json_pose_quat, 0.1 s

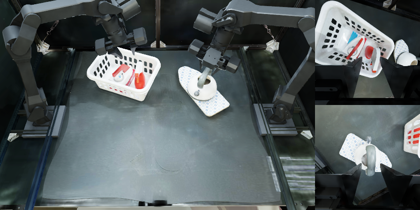R 135 -186 161, -6 16 -99, 50 86 10, 46. L 193 124 189, 12 -21 -97, 11 -97 22, 44. Camera -420 12 777, 54 0 -84, -1 -100 0
{"right": {"position": [0.135, -0.186, 0.161], "rotation": [0.052, -0.255, -0.963, -0.067], "gripper": 0.046}, "left": {"position": [0.193, 0.124, 0.189], "rotation": [0.109, 0.991, 0.062, 0.053], "gripper": 0.044}}

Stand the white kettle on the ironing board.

{"right": {"position": [0.135, -0.188, 0.173], "rotation": [0.050, -0.254, -0.964, -0.069]}, "left": {"rotation": [0.109, 0.991, 0.062, 0.052], "gripper": 0.043}}
